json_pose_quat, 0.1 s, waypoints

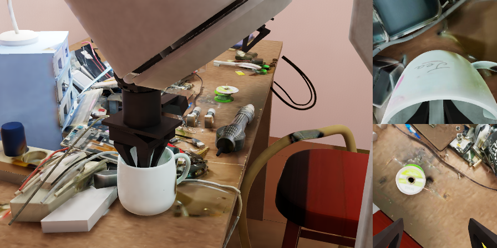R 408 -404 122, 31 31 -90, 70 -71 0, 69. L 415 176 55, 1 0 -100, -98 18 -1, 15. Camera 124 810 439, 30 -87 -40, -94 -33 0
{"right": {"position": [0.408, -0.404, 0.122], "rotation": [0.086, -0.902, -0.371, -0.205], "gripper": 0.069}, "left": {"position": [0.415, 0.176, 0.055], "rotation": [0.004, -0.641, 0.767, -0.001], "gripper": 0.015}}

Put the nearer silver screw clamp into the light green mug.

{"right": {"rotation": [0.085, -0.901, -0.373, -0.206], "gripper": 0.071}, "left": {"rotation": [0.008, -0.640, 0.768, -0.006], "gripper": 0.016}}
